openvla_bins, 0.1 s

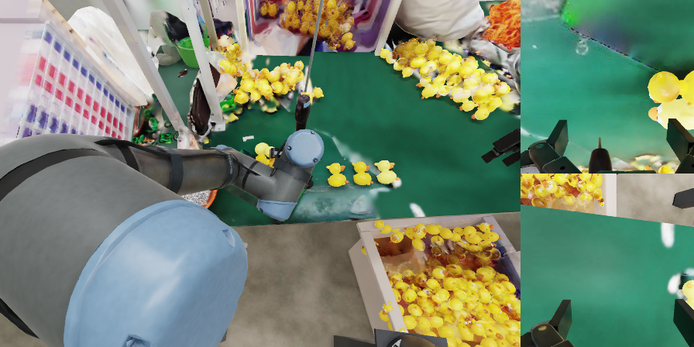R 635 -31 695, -34 57 75, -93 -8 -36, 87. L 106 -55 811, 6 -1 100, -100 -5 6, 88. Camera 760, -6 -50 -86

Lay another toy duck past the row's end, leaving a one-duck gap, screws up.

128 128 128 128 128 128 254 115 125 128 134 128 139 255
